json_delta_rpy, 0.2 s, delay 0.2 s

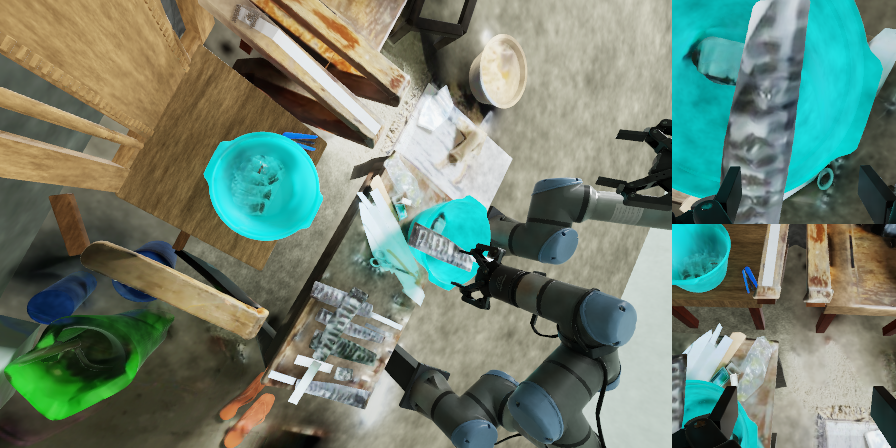R 380 -366 439, 49 -1 -87, 1 -100 2, 88. L 330 -98 206, 0 0 -100, -22 97 0, 78. Camera 927 -9 722, -42 -7 -91, -80 -44 40

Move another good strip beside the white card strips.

{"left": {"position": {"x": 43.2, "y": 74.4, "z": -34.4}, "rotation": {"roll": 0.5, "pitch": -0.3, "yaw": 17.9}, "grip": 0.88}}
